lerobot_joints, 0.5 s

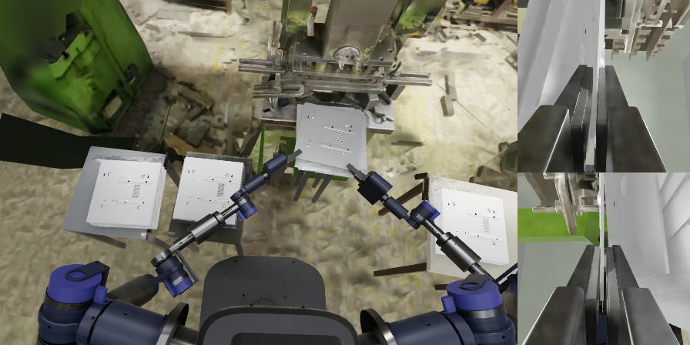R joints 106 -37 -128 -81 19 -24 127, 557 -322 197, 71 70 -4, -5 -1 -100, 3. L joints 60 103 -57 -47 1 -10 -98, 614 -114 197, 63 -77 -5, 4 -3 100, 3. Camera 71 50 1347, 36 0 -93, 3 -100 2
{"right_j1.pos": 106.0, "right_j2.pos": -37.5, "right_j3.pos": -128.3, "right_j4.pos": -80.5, "right_j5.pos": 18.6, "right_j6.pos": -23.8, "right_j7.pos": 126.7, "right_grip.pos": 4, "left_j1.pos": 60.3, "left_j2.pos": 103.4, "left_j3.pos": -56.7, "left_j4.pos": -47.4, "left_j5.pos": 0.6, "left_j6.pos": -9.6, "left_j7.pos": -98.5, "left_grip.pos": 4}

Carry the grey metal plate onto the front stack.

{"right_j1.pos": 106.8, "right_j2.pos": -37.4, "right_j3.pos": -129.0, "right_j4.pos": -79.8, "right_j5.pos": 18.4, "right_j6.pos": -24.0, "right_j7.pos": 127.5, "right_grip.pos": 0, "left_j1.pos": 59.6, "left_j2.pos": 103.5, "left_j3.pos": -56.5, "left_j4.pos": -46.2, "left_j5.pos": 0.3, "left_j6.pos": -9.8, "left_j7.pos": -98.8, "left_grip.pos": 0}
